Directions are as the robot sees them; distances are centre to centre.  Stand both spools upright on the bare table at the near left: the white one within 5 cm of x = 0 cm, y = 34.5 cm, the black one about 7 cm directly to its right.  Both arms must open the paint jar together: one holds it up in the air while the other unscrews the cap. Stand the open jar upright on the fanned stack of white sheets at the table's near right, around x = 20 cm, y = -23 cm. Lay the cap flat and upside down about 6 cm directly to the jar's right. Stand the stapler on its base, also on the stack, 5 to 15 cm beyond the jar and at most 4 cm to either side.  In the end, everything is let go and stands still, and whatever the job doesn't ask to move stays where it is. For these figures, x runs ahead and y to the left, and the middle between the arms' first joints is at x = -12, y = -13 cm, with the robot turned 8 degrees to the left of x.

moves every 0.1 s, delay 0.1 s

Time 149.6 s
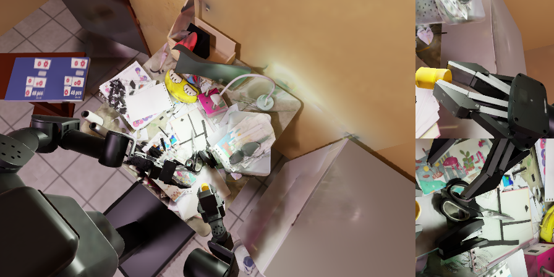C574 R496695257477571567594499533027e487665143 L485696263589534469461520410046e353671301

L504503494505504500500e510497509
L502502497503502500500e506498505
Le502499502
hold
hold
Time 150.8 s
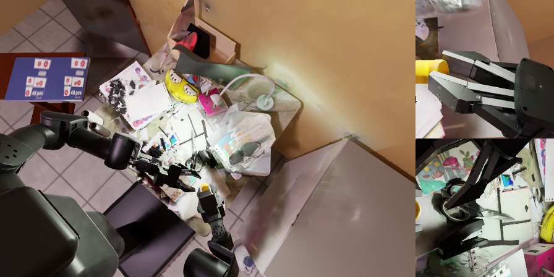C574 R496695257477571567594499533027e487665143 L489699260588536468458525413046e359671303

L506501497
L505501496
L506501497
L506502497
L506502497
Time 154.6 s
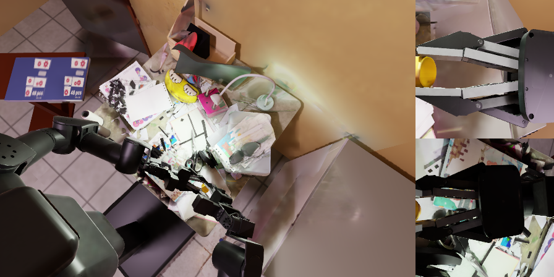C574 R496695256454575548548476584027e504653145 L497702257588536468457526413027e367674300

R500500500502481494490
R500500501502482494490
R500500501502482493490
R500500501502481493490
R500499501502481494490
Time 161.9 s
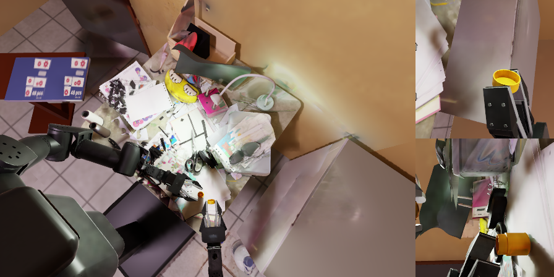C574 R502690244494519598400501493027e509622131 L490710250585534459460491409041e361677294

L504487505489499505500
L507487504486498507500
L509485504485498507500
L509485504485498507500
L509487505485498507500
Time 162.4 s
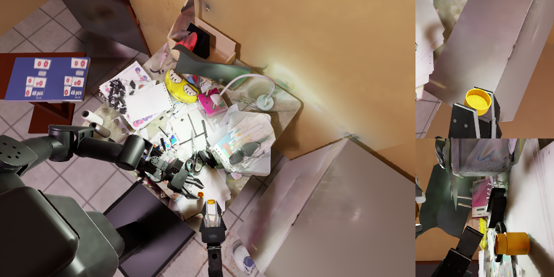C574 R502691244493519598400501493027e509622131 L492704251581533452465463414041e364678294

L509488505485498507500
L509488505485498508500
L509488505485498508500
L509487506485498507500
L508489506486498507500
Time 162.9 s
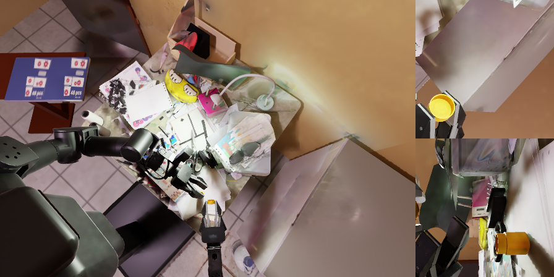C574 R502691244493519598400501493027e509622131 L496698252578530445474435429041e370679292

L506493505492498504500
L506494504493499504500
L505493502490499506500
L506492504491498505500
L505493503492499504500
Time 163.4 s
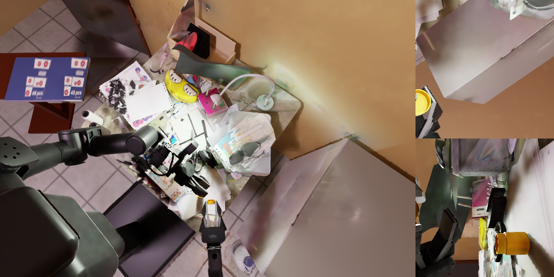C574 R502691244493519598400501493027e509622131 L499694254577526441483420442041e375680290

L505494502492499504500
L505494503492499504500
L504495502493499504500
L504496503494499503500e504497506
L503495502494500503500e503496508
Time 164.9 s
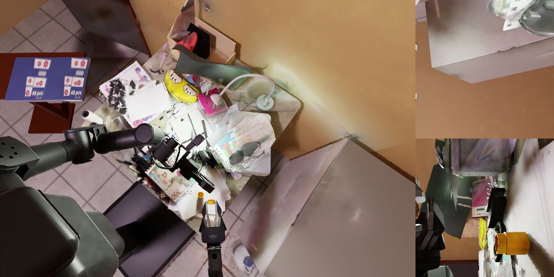C574 R502691244493519598400501493027e509622131 L503687255575517436500404473041e381679292

Le501497506
Le499497506
hold
hold
hold
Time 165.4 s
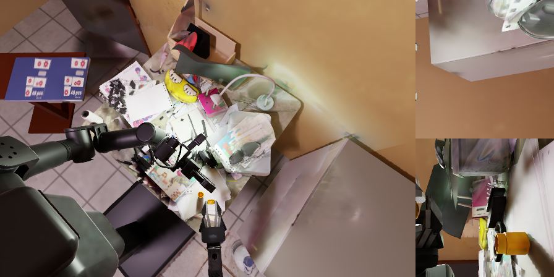C574 R502691244493519598400501493027e509622131 L504686255575517436502403476041e382678293

L499501496
L499502492
L499503491
L500503491
L500502491
L500502492e498499503
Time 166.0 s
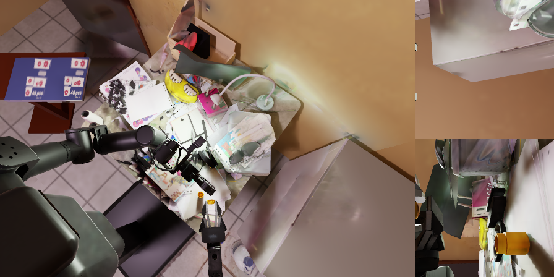C574 R502691244493519598400501493027e509622131 L503687253575518436502403475041e381679292

L500502492e498498505
L499503494
L499501494
L500501496
L500502496
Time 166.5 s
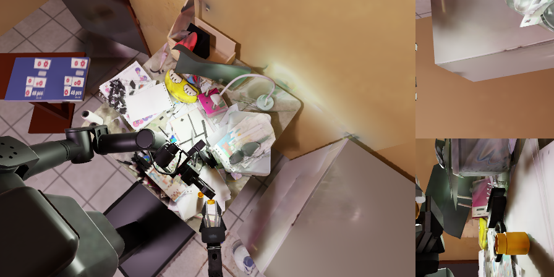C574 R502691244493519598400501493027e509622131 L503688250575517436502403476041e381679292

L500502495
L500502493
L500501493e499499503
L500501493e499498504
L500502494
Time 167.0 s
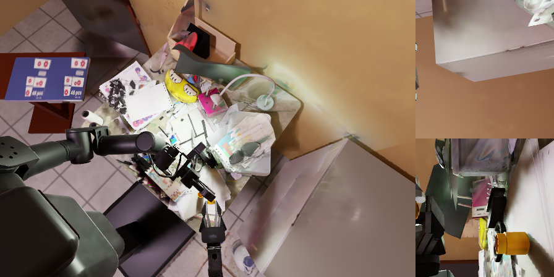C574 R502691244493519598400501493027e509622131 L504688247575517436502403476041e381679292

L500502495
L500501496
L500500497499500500460
L500500498499500500460
L500500499500500500471
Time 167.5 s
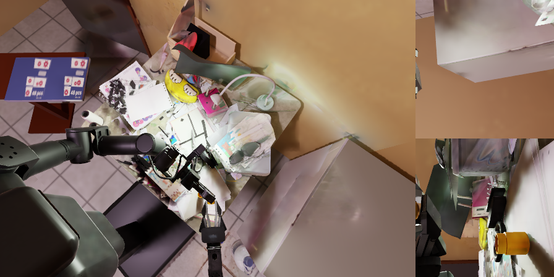C574 R502691244493519598400501493027e509622131 L504689246575517436502403476028e381679292

L500500499500500500474
L500500499500500500474
L500500499500500500474
L500500499
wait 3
R500500500500500500518
R500500500500500500518
R500500500500500500516
R500500500500500500505
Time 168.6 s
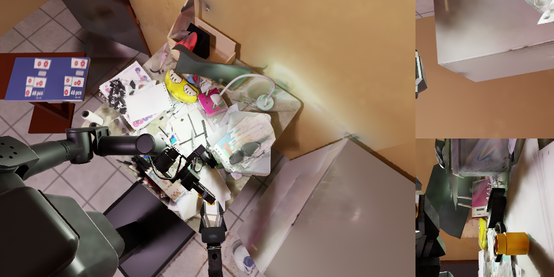C574 R502691244493519598400501493041e509622131 L504689246575517436502403476027e381679292

hold
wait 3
R502498495499501502506 L500501502501500499490
R505497489499502503506 L500503503503501499490
R505498486498501503505 L500504504503501500490
R504500485498501503500 L500503504503501499490
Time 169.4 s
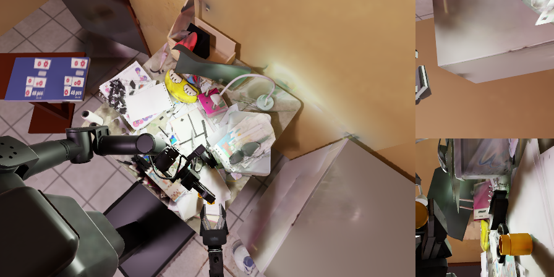C574 R503689242495519598400498495049e510618132 L504689246574518436501404474027e381678292

R504500485498501502500 L499504503503501499490
R508500488496503505514 L499505501506502499490
R512498492495504507514 L499505499508503499490
R510495494496503507510 L500504498509503498490
R510496494496503508500 L500504497510503498490e504494511
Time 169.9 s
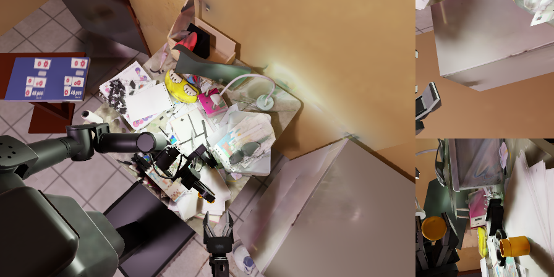C574 R508688237498524597401489500063e513610134 L503692247573523436499407464027e382677295

R505498496498502505500 L499502497506502499490e502495509
R505498496498502504514 L499503498506502499490
R509497495496503507514 L499505498508503498490
R511495494496503508510 L500504497509504498490
R510495495496503507500 L500504497509503498490
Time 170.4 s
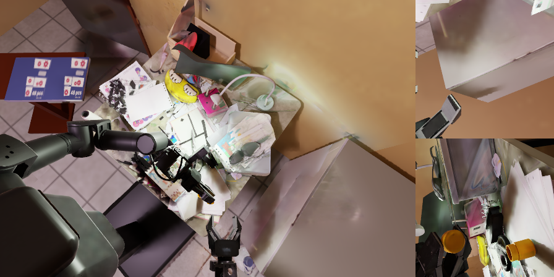C574 R513686234500529596403478507077e514602137 L503694246571531436495412452027e383675298

R511496495496504507515 L500504497509503498490
R511495495496504508515 L499504496509503498490
R511494495496504508510 L499504496509503498490
R511494495496503507500 L499504496509504498490
R511495495496503507514 L499504497509504498490
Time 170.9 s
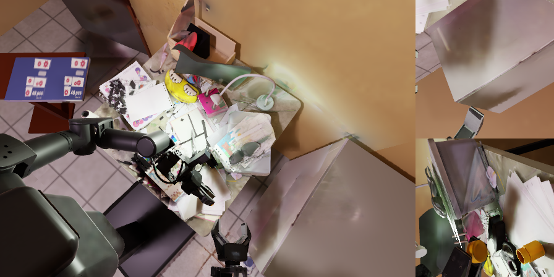C574 R520684232503536593408465516093e516592142 L503697245569538439490421439027e385674299

R511495495496504507514 L500504497509503498490
R511494496496504507511 L499505496509503498490
R511494496496503507500 L499504495509504498490
R506496498499510523500 L500505494513505497490
R502498500501518539500 L500507494517506497490
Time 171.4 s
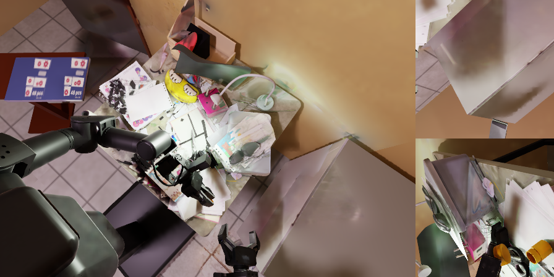C574 R526682229504542590418450527107e515583145 L503700244567547442484434427027e388672301

R497496503503520544500e495490500 L499507492517507496490
R499494504503520544500e497493500 L500507492517507496490
R500496503503520544500 L499508491518506497490
R503496503503520543500 L500508491518506496490
R502497502503520543500 L499508491517507496490e515491505
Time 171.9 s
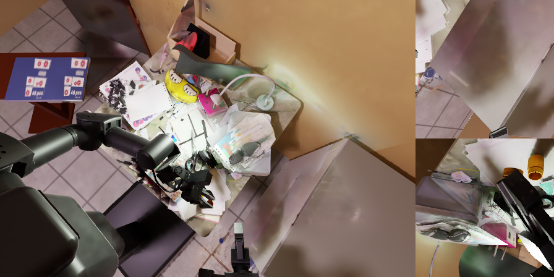C574 R525682229503543590495410543107e513580145 L503705241565560454473461412027e393670303

R503498501502521544500 L499509492518507497490e516490505
R503500500502519540500 L500509493516506497490
R502501499502516535500 L500509493513506497490
R500503499501513528500 L499508495511505498490
R500503498500512525500 L499507495508503498490
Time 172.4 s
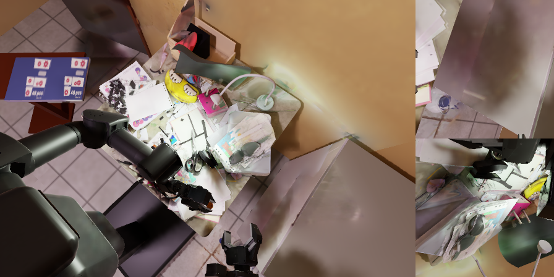C574 R526681230504542591569433528107e514585143 L503710239564568465463488408027e399667303

R499502498500512525500 L500506496506503499490
R499502498500511524500 L499507496505503499490
R499503498501509520500 L501505498505502499490
R498503498501508518500 L499506497503501500490
R499503498500508518500 L500505498
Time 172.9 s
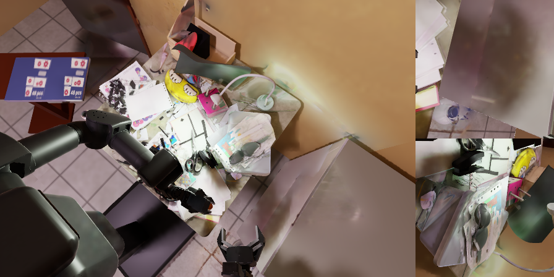C574 R526681230504542591594467511107e515588143 L502713238564571470459498409027e402666303

R498502499500507517500 L500505499
R497501499500507516500 L500505498
R497501499500507516500 L500506498501501500490
R497501499500505513500 L499505498
R498501499500502506500 L499504498
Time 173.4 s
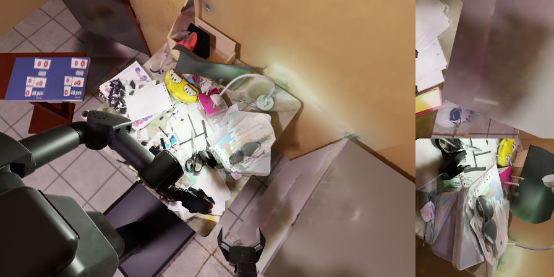C574 R526681230504542591600496497107e516588144 L502716238564571471459500409027e402666302

R499501499 L500504499
L500506499
L500506498e501497503
L499506498e501497503
L500505500
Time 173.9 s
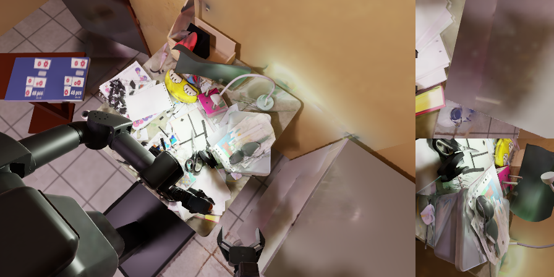C574 R526681230504542591600499496107e516588144 L502718237564571471459500409027e402666302

L500503500
hold
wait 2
L500501500500500499516
L500500500500500499516
L499501500500500500513
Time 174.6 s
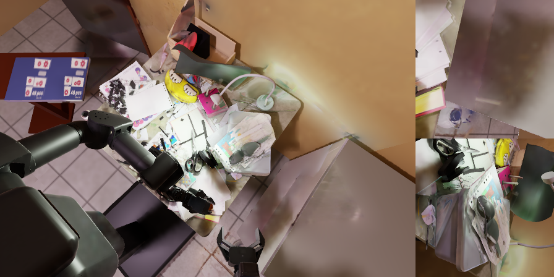C574 R526681229504542591600499496107e516588144 L503719237565571471459500409032e402666303

L499500500500500500505
hold
hold
hold
L500494500
L499488500
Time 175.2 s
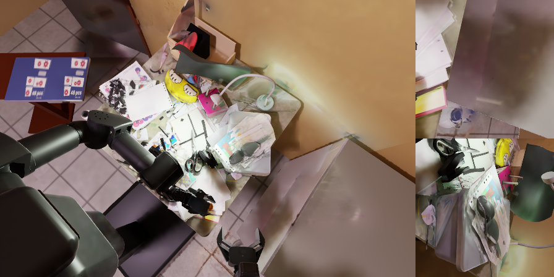C574 R526681229504542591600499496107e516588144 L502719237564571471459500409041e402666303

L500484501
L501484503
L501484503
L501484502
L499484503
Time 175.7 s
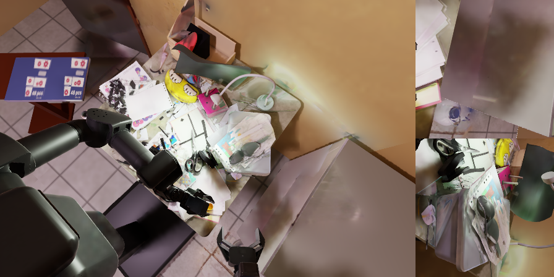C574 R526681229504542591600499496107e516588144 L501712237564571471459500409041e402665304

L497484503
L497485504
L497485504
L496485504
L496485504
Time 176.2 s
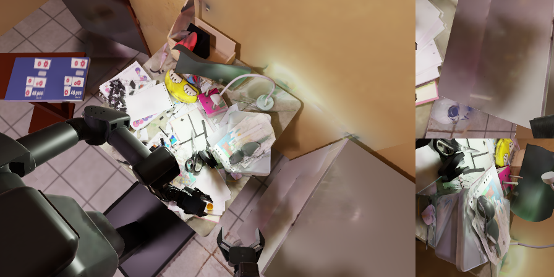C574 R526681229504542591600499496107e516588144 L499705238564571471459500409041e402664306

L499491503
L501496502
hold
Le502496503
Le502496503
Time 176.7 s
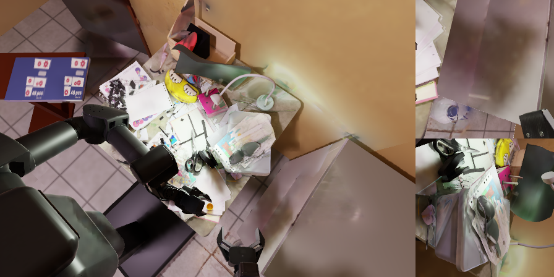C574 R526681229504542591600499496107e516588144 L498702239565571471459500409041e402663307

L501500502
hold
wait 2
L500500505499500501500e498498503
L499500518497498501500e489498509
L497500538496496500500e475497516
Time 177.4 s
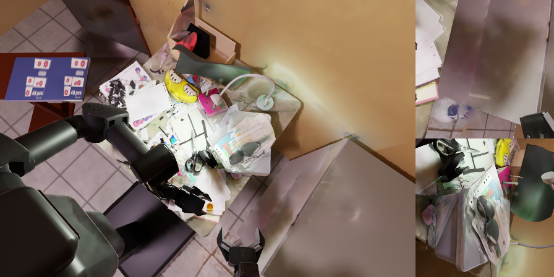C574 R526681229504542591600499496107e516588144 L498702241564571470459499409041e400662309

L493499556495495500500e463495521
L487497570494494500500e453491524
L481492581495493498500e444486525
L473488588498493498500e439480523
L465483588500495498500e438474519
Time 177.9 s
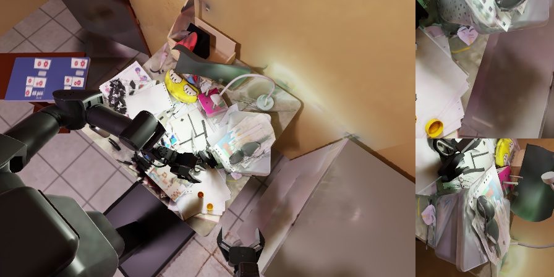C574 R526681229504542591600499496107e516588144 L491701273567568469467491406041e379656319

L459476585502497498500e437469515
L453473577504499499500e440465510
L453471566505501499500e446463505
L455473553506502500500e454464501
L460476540506502502500e464468499
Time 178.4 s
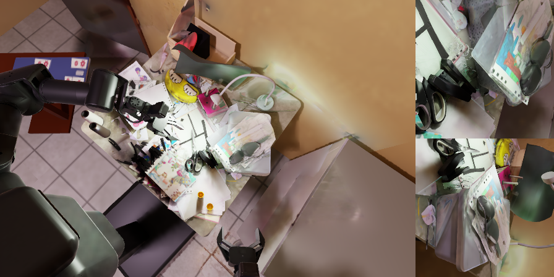C574 R526681229504542591600499496107e516588144 L469689311568568473468495406041e350641325

L469481527505502502500e474474498
L482487516503501501500e485484498
L493495505e494494499
hold
hold
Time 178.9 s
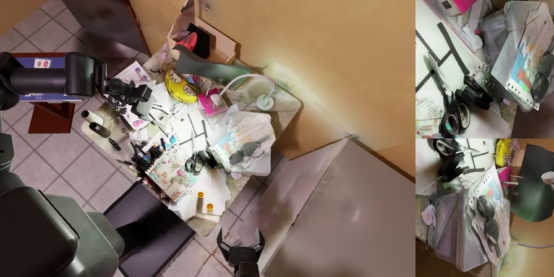C574 R526681229504542591600499496107e516589144 L458682321566571476466500406041e340631324

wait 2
R493505512500506500500
R486510524500511501500
R482507526501509502500
R484506527501509501500
R484509529500511500500
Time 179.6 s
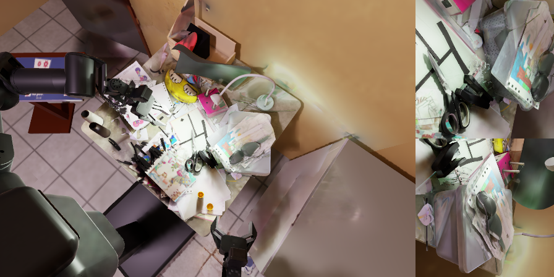C574 R522685237516544589599500483107e516596141 L458682321566571476466500406041e340631324

R482508530501510501500
R482507531501511501500
R483507532501512500500
R484504532502512500500
R486503533502512500500
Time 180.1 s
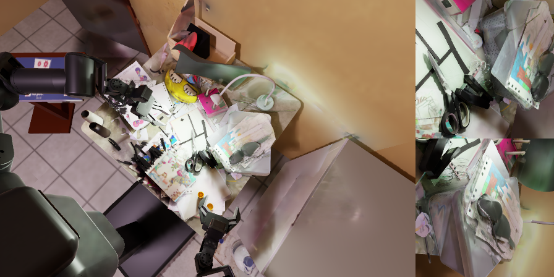C574 R513693250533546582593499463107e508624133 L458682321566571476466500406041e340631324

R485504534502512501500
R484505532502512501500
R485506532502511500500
R485510532501511500500
R485511532500511501500e466550539
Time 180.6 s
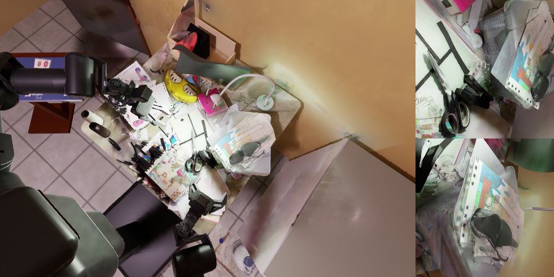C574 R506697265551545573583499444107e492659141 L458682321566571476466500406041e340631324

R484513532501510501500e465543540
R487514529501510500500
R488515524500508501500
R492510519500506501500
R495509515500505500500
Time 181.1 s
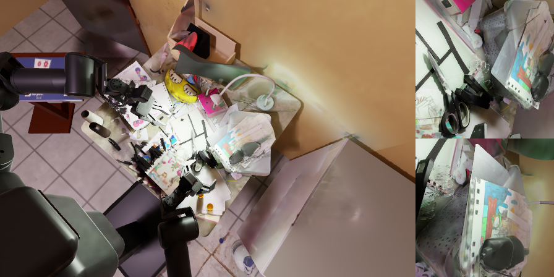C574 R499704278562546564572500431107e478677158 L458682321566571476466500406041e340631324

R496508513500504499500
R496507511
R497505509500502500500
R499504507
R499503506500502500500
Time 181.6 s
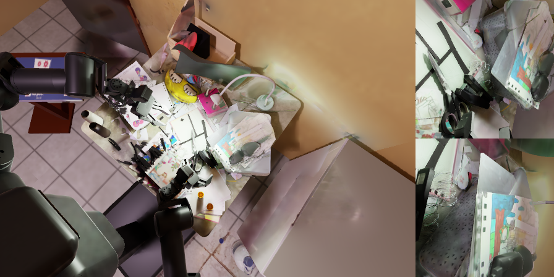C574 R497708284565546561568500427107e473680165 L458682321566571476466500406041e340631324

R499502506
R499502506500502500500
R500502505
R499502505
R500501503
